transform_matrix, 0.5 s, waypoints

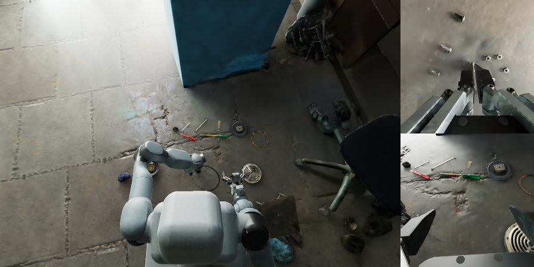R 296 -216 228, 80 11 -59, 14 -99 2, 101. L 330 7 9, 0 0 -100, 88 47 0, 5. Camera 77 -24 1554, 33 0 -94, 0 -100 0
right matrix: 0.577 0.145 0.803 0.296 0.101 -0.989 0.106 -0.216 0.810 0.020 -0.586 0.228; gripper: 0.101
left matrix: -0.475 0.880 0.004 0.330 0.880 0.475 -0.002 0.007 -0.003 0.003 -1.000 0.009; gripper: 0.005

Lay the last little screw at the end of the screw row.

left matrix: -0.487 0.873 0.002 0.329 0.873 0.487 -0.001 0.007 -0.002 0.001 -1.000 0.027; gripper: 0.000
